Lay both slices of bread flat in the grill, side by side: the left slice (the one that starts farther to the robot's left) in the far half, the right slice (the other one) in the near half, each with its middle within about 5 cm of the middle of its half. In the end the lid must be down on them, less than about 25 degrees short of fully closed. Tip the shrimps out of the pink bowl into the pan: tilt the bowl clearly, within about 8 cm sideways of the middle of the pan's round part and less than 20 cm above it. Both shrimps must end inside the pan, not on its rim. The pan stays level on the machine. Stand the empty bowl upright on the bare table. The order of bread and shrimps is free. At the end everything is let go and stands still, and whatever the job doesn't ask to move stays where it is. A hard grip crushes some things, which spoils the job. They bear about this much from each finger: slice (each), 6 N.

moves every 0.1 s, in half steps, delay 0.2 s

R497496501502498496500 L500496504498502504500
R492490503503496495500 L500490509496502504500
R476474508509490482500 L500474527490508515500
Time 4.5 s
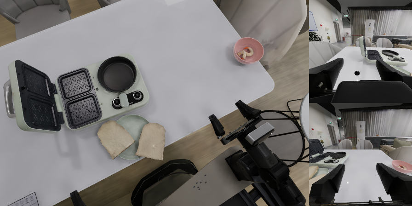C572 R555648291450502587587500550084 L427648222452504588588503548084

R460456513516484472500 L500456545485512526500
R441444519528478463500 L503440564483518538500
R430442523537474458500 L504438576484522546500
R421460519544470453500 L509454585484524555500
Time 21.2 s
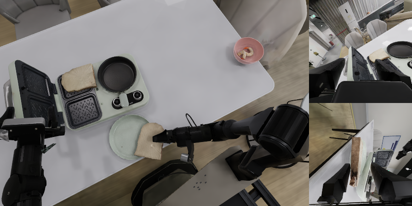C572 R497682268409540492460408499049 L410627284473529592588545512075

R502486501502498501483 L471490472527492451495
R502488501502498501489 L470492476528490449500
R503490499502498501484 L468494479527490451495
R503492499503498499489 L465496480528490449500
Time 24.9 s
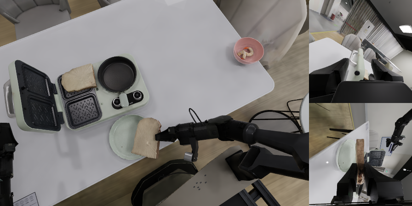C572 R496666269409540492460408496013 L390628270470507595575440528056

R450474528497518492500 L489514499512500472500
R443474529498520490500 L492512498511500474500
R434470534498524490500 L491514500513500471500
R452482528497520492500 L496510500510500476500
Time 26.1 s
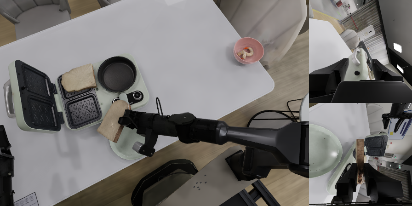C572 R465653281416551520451414514013 L386637271472504596543411517056

R428486540506534492500 L506518510515506465500
R437486540508532493500 L508514511514506469500
R439484541510532494500 L510512512513506471500
R438482543509536496500 L512510513514506473500
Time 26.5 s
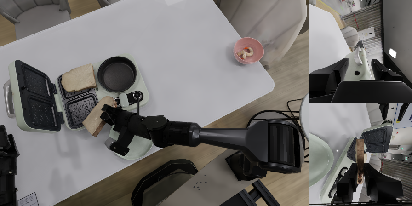C572 R451654286423555533451416525013 L385641272473504596527404511056

R454478537511530496500 L512504511511506479500
R456478538513532497500 L516500508509506487500
R452476543513536500500 L515496505507506490500
R449474544514542503500 L515492505507506495500
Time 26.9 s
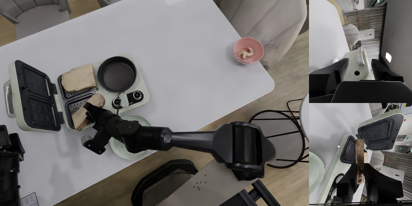C572 R441657289430557543453418533013 L385644273473503596516402507056

R456474543516542504500 L515490505504504496500
R470472541518540505500 L515488505504504497500
R479468541518536505500 L513490505
R495466540518528505500 L514490503
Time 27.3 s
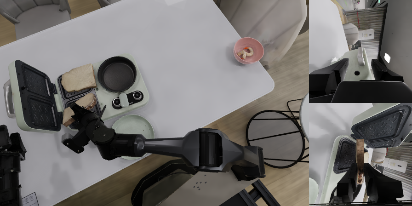C572 R428664292441557557460418542013 L385645273474502597513401506056

R505468538519518503500 L513490502
R512468535519512503500 L510490503
R512464535519508503500 L506490501
R512454533519506503500 L504494500
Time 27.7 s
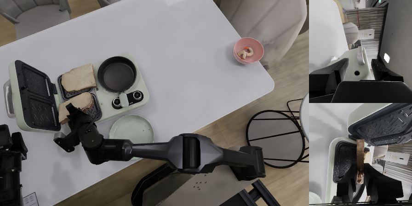C572 R425668294447557562465418545013 L386644274475502597511401505056

R513444531520504501500 L502496501
R513442531520504501507
R513442531520504501507
R513442531520504501521
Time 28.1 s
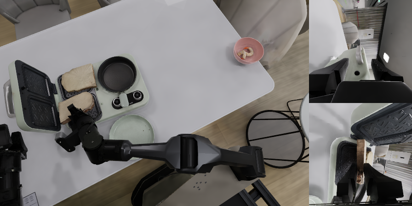C572 R425671294447557563466418546014 L386643274475501597512401504056

R515436532521504504518
R514442530519504503527
R514446530516504504519
R512446526515502505527
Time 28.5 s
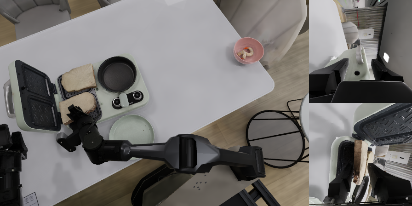C572 R425672295448557564465418545041 L387644274475501597512401504056

R512448526515502505519
R514452525514504503520
R516462522513504500511
R524464510511504496506
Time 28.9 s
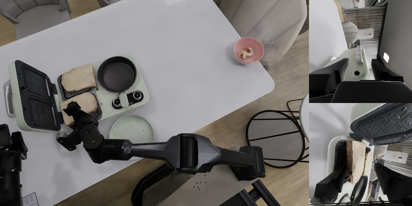C572 R425670296446554564467416543077 L387644274475501597512401505056

R532468498510504494500
R542468483506504492500
R548468471505504491500
R548454472505504491500
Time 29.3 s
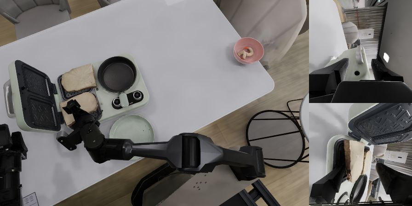C572 R427669295447555564466417544082 L387644274475501597512401505056

R543444481505506494500
R537434494509506496500
R530430506513504497500
R528428512514504498500
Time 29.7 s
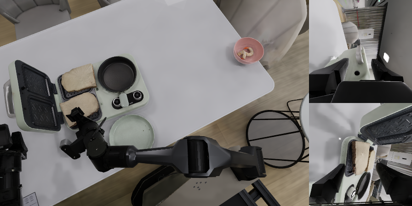C572 R431669287449561561463420548082 L387644274475501597512401504056

R524432514514504498500
R524436514514504498500
R522434513515504501500
R522430513515504501500
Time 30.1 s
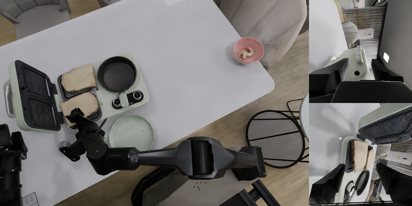C572 R432666286449561561462421548082 L387643274475501597512401504056

R521434515515504501500
R521438515515504501500
R521440517515504501500
R521444517513504500500
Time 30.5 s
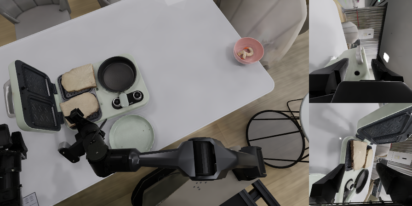C572 R433664285449561561462421548082 L387643274475501597512401504056

R520446519513504500500
R518450518513504500500
R517448520515504501500
R517448520515504501500
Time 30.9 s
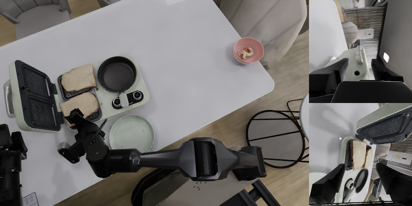C572 R433663285449561561462421548082 L387643274475501597512401504056

R517448520515504501500
R513456518513504500500
R510472512509502500500
R504488506
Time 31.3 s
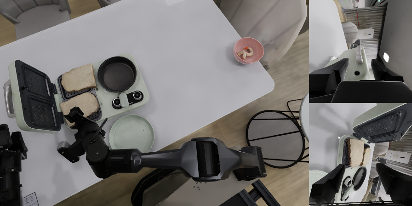C572 R434658287450558564464419545082 L387643274475501597512401504056

R501496503
hold
hold
hold
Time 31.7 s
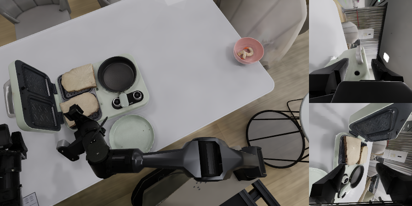C572 R435656287450557565464418544082 L387643274475501597512401504056

hold
R504500504 L499500506
R507500508497502501500 L496502512
R525492530488510505500 L492504534
R540486554482516509500 L484508550
R534488548482514509500 L484510541
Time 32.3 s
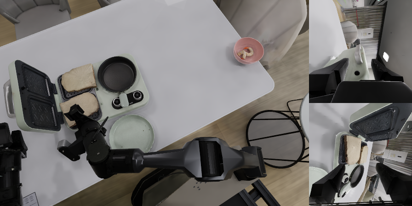C572 R436656288450557565463418544082 L387643275477500597513401504056

R537488555480516512500 L483510534497496501492
R542492555478516513500 L485508530497496501492
R548492556474518516500 L486506533
R553490560473520518500 L487504525499496502492
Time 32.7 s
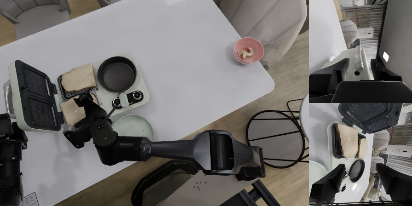C572 R443653296454560565470421553082 L385644283477501597512401503050

R556492562473522518500 L489502517499496502492
R555494559473520518500 L489502512
R532500539479514514500 L492500507
R531502536481514515500 L493500505497498501487
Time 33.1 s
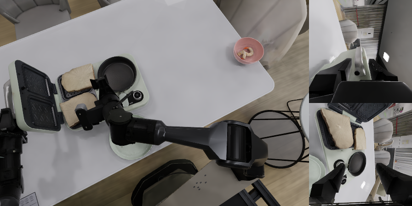C572 R454649307458565563483426565082 L384644287477501597512401503041

R538502539480514517500 L494500504497498501487
R547502544477518520500 L494500504499498502494
R533502537480514517500 L496496503
R533502537482514518500 L497496501499498502488
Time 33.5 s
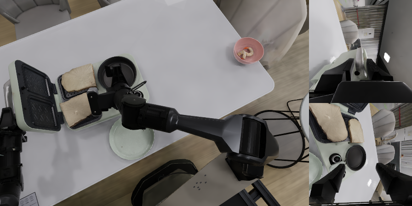C572 R462647314460568562494431572082 L384645288476502597512401505028

R539504538481516520500 L497496501499498502488
R547504544479518523500 L496496503501498503489
R530506533484514519500 L496496503500498504490
R530506533483516521495 L496496503500498504490
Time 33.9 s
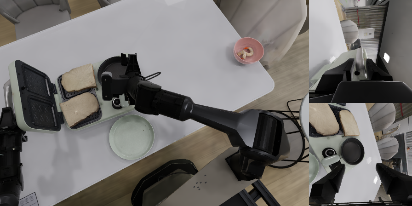C572 R472646321462570561506436577082 L383645288476502597511401504027

R537508534482518522495 L498496504
R546506541480520526500 L498496504
R529508532485514521500 L496496503
R529508531487516522495 L502492505498498508490
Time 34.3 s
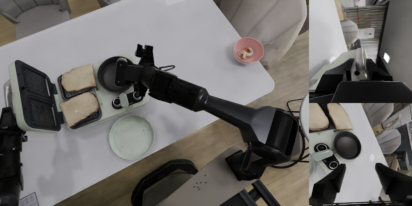C572 R482644328464571560518442579078 L383645288476502597511401504027

R535510533486518524495 L506490505496498512490
R545510539484522528500 L510490507495500513490
R554508545483524529494 L525484513493500523490
R554508545485524530494 L540480518490500529490
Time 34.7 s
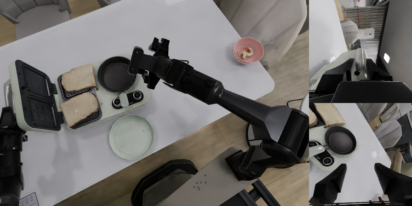C572 R492644333465572561531448579074 L384645289476502597511401505027

R550510543487524529500 L550476521488500532490
R551510541489524530495 L560480523486500531490
R551512541489526530495 L567482527487502529490
R549512540489526530500 L569486528488502528490
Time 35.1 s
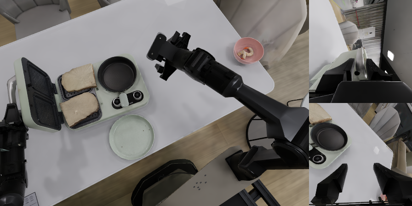C572 R506644340468572561548457576067 L389642291475505597522403510026

R551512541491526531494 L572492530488504528490
R553512542493528532494 L576498532487504529490
R550512543495526531500 L572502530486504527490
R551512541498528530495 L569508528486502527504
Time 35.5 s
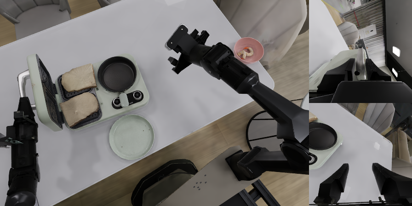C572 R519644344470572563563465569060 L399639294473507596535408517023

R554514543500530531495 L565514526486502527500
R553514542500530531500 L556516522486500527500
R554514543499532533494 L547520517486500529500
R559514543501534534494 L544522515486498527500
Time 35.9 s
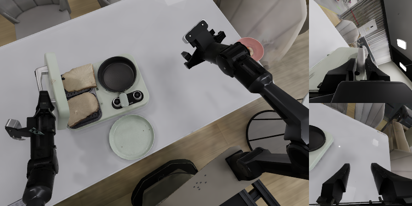C572 R534646349475570567577472558054 L412640300474511596551417523021

R555514541502532532500 L539522515487498525500
R559516543504534531495 L539524515488500528500
R563518543507536530495 L539528515488500528500
R563516543507536530500 L538528514489500526500
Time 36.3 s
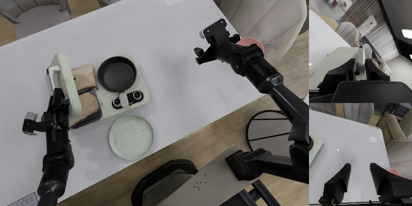C572 R544648351479569569586479547047 L418643302473513595564428528021

R566518542507536530500 L534528513489500526500
R571518542510538530500 L532528512488500523500
R569518541511536528500 L529526510489500521500
R572518539512538529500 L525526508490500520500
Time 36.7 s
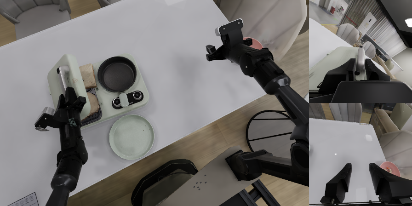C572 R558651354487566574595486529044 L425647305470514594576443532021

R577520539513538527500 L521526506493502519500
R576522536513538527500 L519524507494502517500
R580524536514540525500 L519524507494502517500
R583528535514540525500 L521526508493502519500
